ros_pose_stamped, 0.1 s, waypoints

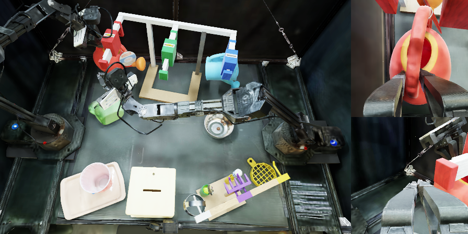R 139 256 240, 65 76 0, 76 -65 0, 0. L 340 298 193, 15 -55 -82, -99 -4 -16, 15. Camera -317 -1 840, 45 -1 -89, 2 -100 2
right_pose: {position: {x: 0.1386, y: 0.2562, z: 0.2398}, orientation: {x: -0.643, y: -0.297, z: -0.642, w: 0.293}}
right_gripper: {position: 0.0000}
left_pose: {position: {x: 0.3396, y: 0.2984, z: 0.1929}, orientation: {x: 0.671, y: -0.679, z: 0.259, w: 0.145}}
left_gripper: {position: 0.0148}

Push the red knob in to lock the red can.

right_pose: {position: {x: 0.1735, y: 0.2472, z: 0.2427}, orientation: {x: -0.643, y: -0.295, z: -0.643, w: 0.294}}
left_pose: {position: {x: 0.3365, y: 0.2690, z: 0.2251}, orientation: {x: 0.667, y: -0.678, z: 0.271, w: 0.146}}
left_gripper: {position: 0.0000}
